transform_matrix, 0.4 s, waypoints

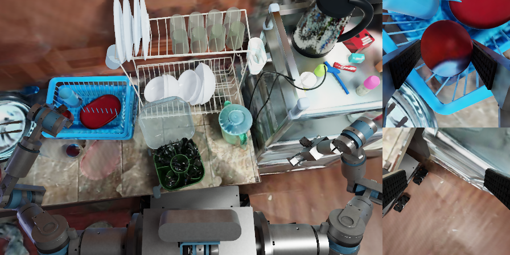R 328 -418 191, 21 1 -98, 60 -79 12, 92. L 526 575 143, 34 17 -93, -64 -68 -36, 58. Camera 32 12 1321, 34 0 -94, -2 -100 -1
right matrix: 0.775 0.598 0.206 0.328 0.609 -0.793 0.013 -0.418 0.171 0.115 -0.978 0.191; gripper: 0.092
left matrix: 0.690 -0.639 0.340 0.526 -0.713 -0.681 0.165 0.575 0.126 -0.357 -0.926 0.143; gripper: 0.058

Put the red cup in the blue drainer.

right matrix: 0.774 0.598 0.206 0.328 0.609 -0.793 0.013 -0.418 0.172 0.115 -0.978 0.191
left matrix: 0.690 -0.641 0.337 0.521 -0.713 -0.683 0.162 0.578 0.126 -0.352 -0.928 0.108; gripper: 0.045
